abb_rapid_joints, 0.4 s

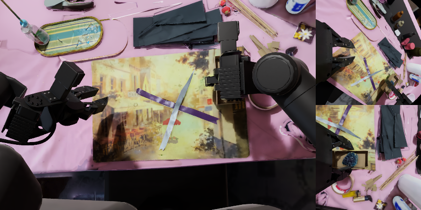R joints -7 -54 31 -111 -110 52 -62, 309 -263 33, 15 1 -99, 4 -100 0, 68. L joints -50 60 -87 -137 100 42 57, 255 91 115, 31 -26 -92, -64 -77 0, 35. Camera 151 -204 847, 11 17 -98, 1 -99 -17
T_ROB_R: MoveAbsJ [-6.8,-54.1,30.6,-110.6,-110.0,52.5,-62.3], vmax, fine, tool0;
T_ROB_R: g_MoveTo 67.8;
T_ROB_L: MoveAbsJ [-50.1,59.7,-86.6,-137.1,99.5,41.9,56.8], vmax, fine, tool0;
T_ROB_L: g_MoveTo 34.6;

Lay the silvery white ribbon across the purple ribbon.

T_ROB_R: MoveAbsJ [-2.5,-48.3,31.4,-115.7,-111.9,42.1,-73.9], vmax, fine, tool0;
T_ROB_R: g_MoveTo 57.1;
T_ROB_L: MoveAbsJ [-50.2,59.6,-86.6,-137.1,99.5,42.0,56.7], vmax, fine, tool0;
T_ROB_L: g_MoveTo 35.8;
